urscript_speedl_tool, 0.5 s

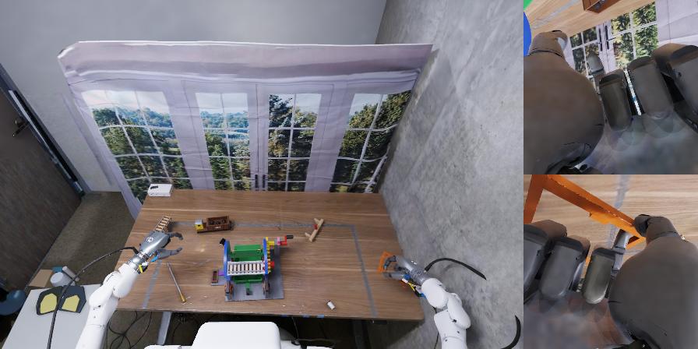R 522 1163 542, -40 91 6, -52 -17 -84, 10, tips -67 -152 222, -66 -169 224, -35 -148 128, -15 -150 123, 1 -156 117. L -374 1076 631, 46 81 37, -4 -40 91, 30, tips -58 151 220, -57 190 221, -27 155 120, -5 155 118, 13 161 109. Camera 1312, -1 71 70, 100 1 0

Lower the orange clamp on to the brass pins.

speedl(in_tool([-0.107, -0.021, 0.035, -0.19, -0.16, 0.07]), a=5) # right
rq_move(255) # right
set_thumb([0.000, 0.000, 0.000]) # right
set_index([0.000, 0.000, 0.000]) # right
set_middle([0.000, 0.000, 0.000]) # right
set_ring([0.000, 0.000, 0.000]) # right
set_little([0.000, 0.000, 0.000]) # right
speedl(in_tool([0.000, 0.000, 0.000, 0.00, 0.00, 0.00]), a=5) # left
rq_move(179) # left
set_thumb([0.000, 0.000, 0.000]) # left
set_index([0.000, 0.000, 0.000]) # left
set_middle([0.000, 0.000, 0.000]) # left
set_ring([0.000, 0.000, 0.000]) # left
set_little([0.000, 0.000, 0.000]) # left
